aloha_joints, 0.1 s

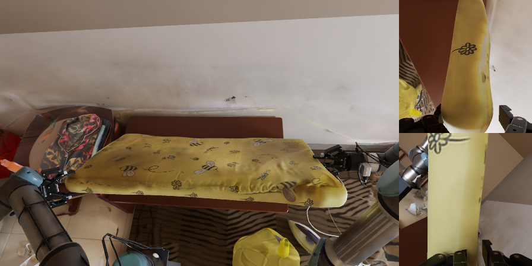R joints 56 -64 111 -47 -34 -44, 452 -279 658, 1 100 0, 71 -1 70, 25. L joints 144 -96 108 -70 -145 -179, 266 624 818, 48 -73 -49, 71 0 70, 76. Camera 19 20 1687, 46 16 -87, 9 -99 -13
[2.513, -1.682, 1.890, -1.215, -2.524, -3.123, 0.86, 0.976, -1.115, 1.934, -0.816, -0.593, -0.776, 0.28]

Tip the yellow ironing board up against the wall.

[2.480, -1.678, 1.834, -1.196, -2.507, -3.205, 0.41, 0.980, -1.129, 1.921, -0.796, -0.589, -0.718, 0.00]
